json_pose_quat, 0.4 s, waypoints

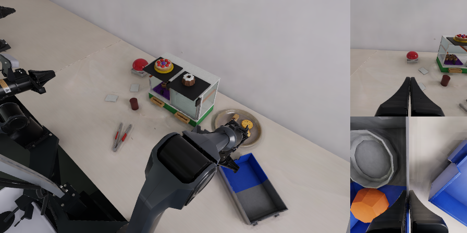R 369 -302 37, -2 16 -99, 4 -99 -16, 3. L 180 313 242, 97 4 -23, 4 -100 -1, 0. Camera 44 -403 698, 48 40 -78, 65 -76 0
{"right": {"position": [0.369, -0.302, 0.037], "rotation": [0.082, -0.996, -0.021, 0.006], "gripper": 0.003}, "left": {"position": [0.180, 0.313, 0.242], "rotation": [0.015, -0.783, -0.011, -0.622], "gripper": 0.000}}

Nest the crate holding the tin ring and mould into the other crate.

{"right": {"position": [0.355, -0.323, 0.097], "rotation": [0.082, -0.994, 0.075, -0.003], "gripper": 0.000}, "left": {"rotation": [0.015, -0.782, -0.012, -0.622]}}
